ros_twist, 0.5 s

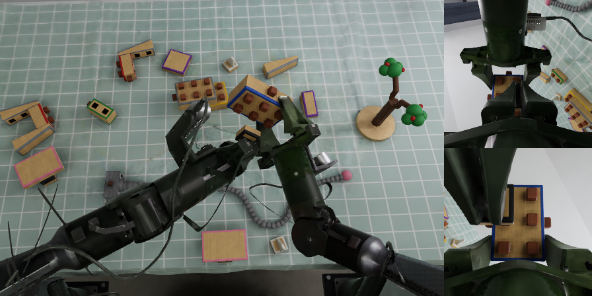R 308 -114 270, 97 24 5, 8 -48 87, 63. L 234 -64 283, 56 -69 -46, -11 49 -87, 5. Camera 3 -12 856, 38 -1 -93, -3 -100 0

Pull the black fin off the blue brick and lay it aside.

right_twist: {linear: {x: 0.030, y: -0.003, z: -0.040}, angular: {x: -0.07, y: 0.18, z: 0.02}}
right_gripper: {position: 0.022}
left_twist: {linear: {x: -0.022, y: 0.027, z: 0.023}, angular: {x: 0.00, y: 0.00, z: 0.00}}
left_gripper: {position: 0.000}
